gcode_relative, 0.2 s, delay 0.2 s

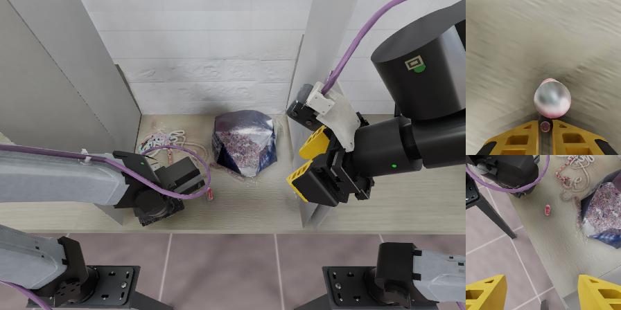R 110 -105 284, 32 60 -74, 88 -47 0, 48. L 177 179 13, 37 20 -91, 42 -91 -3, 6. Camera -81 -9 549, 62 1 -78, 0 -100 -1

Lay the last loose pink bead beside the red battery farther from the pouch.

T1 G91 G1 X0.0 Y0.0 Z0.0 A0.0 B0.0 C0.0 S49.2
T2 G91 G1 X0.0 Y0.0 Z0.0 A-0.2 B-0.1 C-0.3 S20.8
